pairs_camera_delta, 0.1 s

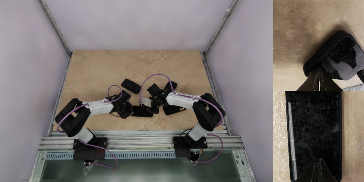R 78 124 1004, -39 43 81, 10 -86 50, 0. L -30 146 1003, 50 36 79, 66 -75 -7, 0. Camera 970, 1 -49 -87

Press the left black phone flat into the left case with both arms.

R: position x=+7 y=+12 z=+11 rotation rx=+0.0 ry=+1.9 rz=-1.0 | L: position x=+6 y=-1 z=+12 rotation rx=+1.9 ry=+0.9 rz=-0.5
